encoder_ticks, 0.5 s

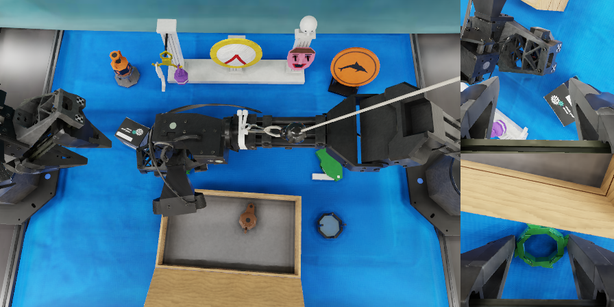R joints -3 53 -42 1 79 -103, 31 106 14, 0 0 -100, -16 99 0, 41. L joints 12 -46 51 -17 52 91, 2 219 206, -10 -57 -81, -33 79 -51, 55. Camera -137 -2 687, 28 1 -96, 2 -100 -1
2010,2654,1572,2054,2944,881,41,2186,1530,2633,1856,2637,3081,55

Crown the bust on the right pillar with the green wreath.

1974,2541,1663,2051,2973,903,0,2186,1530,2633,1856,2637,3081,55
